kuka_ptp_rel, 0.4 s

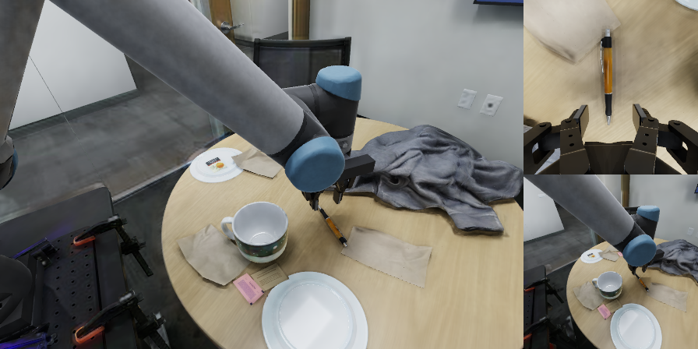R joints -200 -48 96 -138 -90 83, 651 -90 61, -1 0 -100, -98 21 1, 50. Camera 316 -423 524, 35 69 -63, 86 -51 -8

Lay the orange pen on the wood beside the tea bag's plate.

PTP_REL {A1 0.01, A2 3.37, A3 -0.09, A4 -3.31, A5 0.00, A6 0.01}
GRIP(50.0)
